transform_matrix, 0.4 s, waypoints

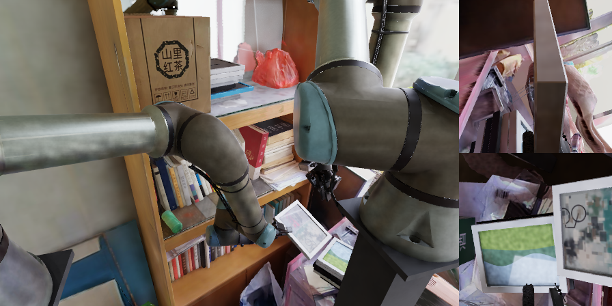R 393 -457 373, -28 -19 -94, 87 37 -34, 13. L 417 -339 203, 2 -98 -19, -37 -19 91, 17. Camera -234 60 967, 84 -21 -49, -24 -97 0
right matrix: -0.411 0.866 -0.283 0.393 0.910 0.370 -0.188 -0.457 -0.058 -0.335 -0.940 0.373; gripper: 0.013
left matrix: 0.930 -0.366 0.019 0.417 -0.053 -0.185 -0.981 -0.339 0.363 0.912 -0.192 0.203; gripper: 0.017

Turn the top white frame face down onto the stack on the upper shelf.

right matrix: -0.372 0.919 -0.130 0.449 0.928 0.364 -0.084 -0.404 -0.030 -0.152 -0.988 0.469; gripper: 0.029
left matrix: 0.682 -0.725 0.096 0.464 -0.209 -0.319 -0.924 -0.305 0.700 0.611 -0.369 0.288; gripper: 0.000
